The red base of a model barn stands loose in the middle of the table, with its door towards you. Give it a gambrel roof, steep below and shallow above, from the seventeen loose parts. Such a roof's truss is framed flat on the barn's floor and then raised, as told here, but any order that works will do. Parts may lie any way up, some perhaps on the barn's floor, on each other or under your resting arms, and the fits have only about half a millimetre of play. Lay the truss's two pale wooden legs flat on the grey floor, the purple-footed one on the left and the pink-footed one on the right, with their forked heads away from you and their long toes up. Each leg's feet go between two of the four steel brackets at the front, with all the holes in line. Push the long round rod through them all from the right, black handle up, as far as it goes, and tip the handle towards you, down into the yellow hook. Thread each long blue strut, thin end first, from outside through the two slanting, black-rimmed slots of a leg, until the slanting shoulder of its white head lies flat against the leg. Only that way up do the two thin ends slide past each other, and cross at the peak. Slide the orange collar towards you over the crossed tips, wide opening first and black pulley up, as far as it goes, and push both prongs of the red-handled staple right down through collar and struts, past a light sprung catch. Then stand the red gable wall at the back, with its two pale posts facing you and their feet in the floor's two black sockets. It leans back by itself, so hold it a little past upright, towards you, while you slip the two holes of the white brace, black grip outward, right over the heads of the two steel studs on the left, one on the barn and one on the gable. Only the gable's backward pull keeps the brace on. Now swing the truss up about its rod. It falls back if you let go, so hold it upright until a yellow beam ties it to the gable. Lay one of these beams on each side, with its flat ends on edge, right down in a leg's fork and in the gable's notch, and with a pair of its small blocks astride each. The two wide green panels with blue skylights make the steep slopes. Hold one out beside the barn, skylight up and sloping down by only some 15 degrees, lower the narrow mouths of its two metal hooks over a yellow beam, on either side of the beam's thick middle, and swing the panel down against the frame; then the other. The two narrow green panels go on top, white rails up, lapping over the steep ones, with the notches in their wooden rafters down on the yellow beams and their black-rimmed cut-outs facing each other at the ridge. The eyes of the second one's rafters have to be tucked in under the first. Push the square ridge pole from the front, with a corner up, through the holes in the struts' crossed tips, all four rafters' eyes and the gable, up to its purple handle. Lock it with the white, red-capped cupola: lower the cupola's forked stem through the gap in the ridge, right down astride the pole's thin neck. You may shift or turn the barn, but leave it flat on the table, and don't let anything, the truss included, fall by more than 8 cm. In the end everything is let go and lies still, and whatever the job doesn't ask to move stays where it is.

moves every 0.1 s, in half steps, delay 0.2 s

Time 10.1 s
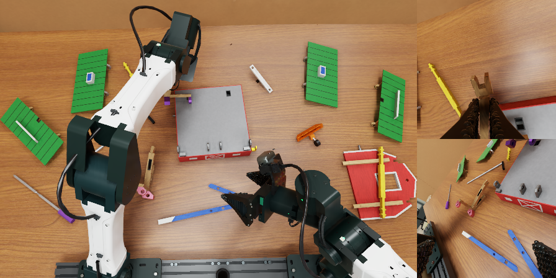C569 R514660281420545540560556558098 L475668364487586550597523487009

R487474500504496506500 L531482443472494477491
R487474500504496506500 L536492441469496479491
R492478499502496505500 L532492464483496483491
R496486501 L532506463479496486491
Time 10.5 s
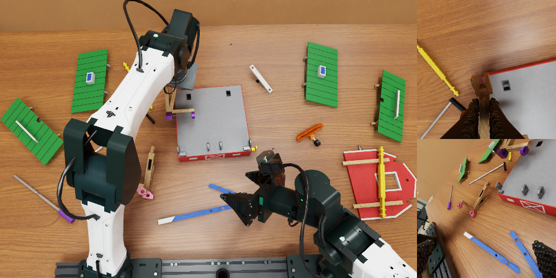C569 R513658281419543540558556559098 L477667352493595529598512485009

R498494499 L530520451472498488491
L529518459475498491491
L531518466479498493491
L530514468483500494491
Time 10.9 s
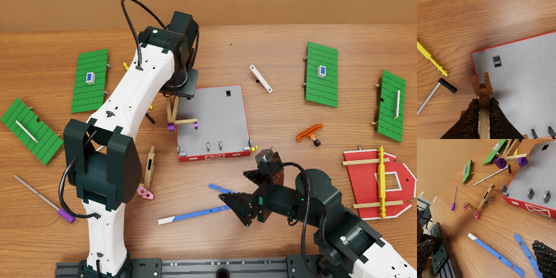C569 R513656281418542538557557560098 L479670344498599514599504484009

L528514468485500495491
L527514471487500495491
L521512478488498498491
L517518483492498499491
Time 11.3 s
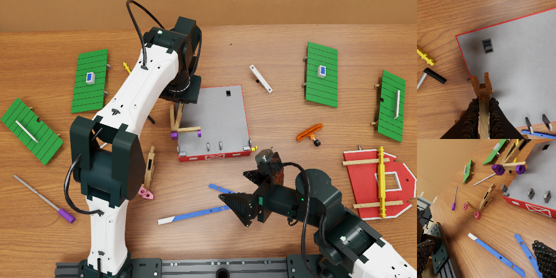C569 R512656281418542538556557560098 L481671340501600506599501483009

L514518490
L512518489496498501491
L512524485493500502491
L512528485493500502491
